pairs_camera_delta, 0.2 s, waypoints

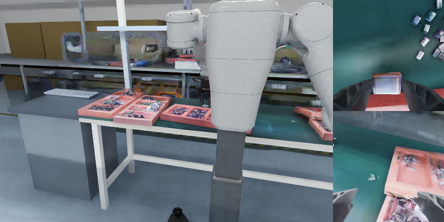R 753 -57 1081, -5 32 95, 100 -3 7, 79. L 242 -42 1428, 2 94 35, 86 16 -48, 37. Camera 464, 0 -95 -32

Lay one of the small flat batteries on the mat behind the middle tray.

L: position x=+0 y=+12 z=+4 grip=-37
